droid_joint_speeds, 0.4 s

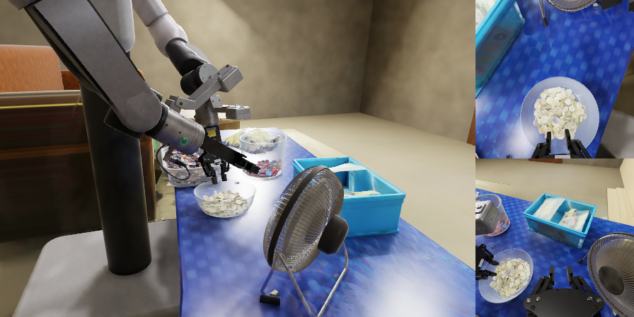R joints -46 59 -19 -92 44 -26 -4, 259 -341 173, 79 24 -56, 28 -96 -2, 22. L joints -33 -1 96 -63 -52 47 14, 246 -144 72, 10 -27 -96, -93 -36 0, 25. Camera 60 -903 396, 28 90 -33, 95 -30 0

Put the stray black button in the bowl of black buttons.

[0.00, 0.00, 0.00, 0.00, 0.00, 0.00, 0.00, 0.70, 0.10, 0.17, -0.48, -0.16, -0.32, 0.34, 0.48, 0.64]
